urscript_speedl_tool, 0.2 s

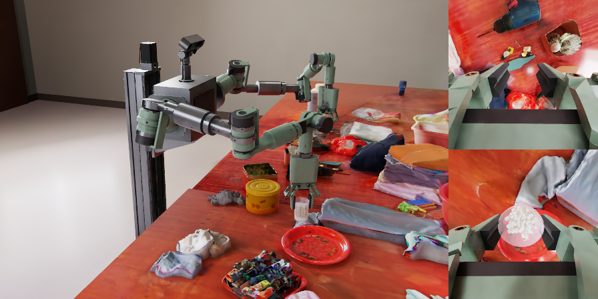R 283 763 1494, 0 100 1, 100 0 6, 51. L 496 659 2136, -1 100 0, -79 0 61, 43. Base. Camera 874, 0 34 94, 100 0 0

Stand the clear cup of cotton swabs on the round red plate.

speedl(in_tool([-0.277, 0.109, 0.019, 0.00, 0.00, 0.00]), a=5) # right
rq_move(221) # right
speedl(in_tool([0.000, 0.000, 0.000, 0.00, 0.00, 0.00]), a=5) # left
rq_move(107) # left
set_base([0.000, 0.000, 0.00])
